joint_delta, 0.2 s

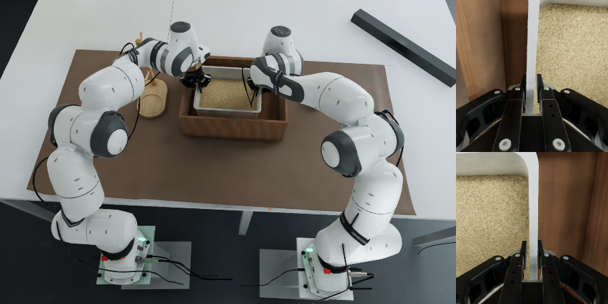R joints 9 27 16 -90 -2 119 26, 626 -108 105, 0 12 -99, -1 -99 -12, 18. L joints -4 24 -24 -94 6 120 -27, 630 155 104, 1 -9 -100, 4 -99 9, 16. Camera -163 -15 1139, 43 2 -90, 6 -100 1

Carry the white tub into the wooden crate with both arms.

R498498500490502508498516 L499500500498496506505510
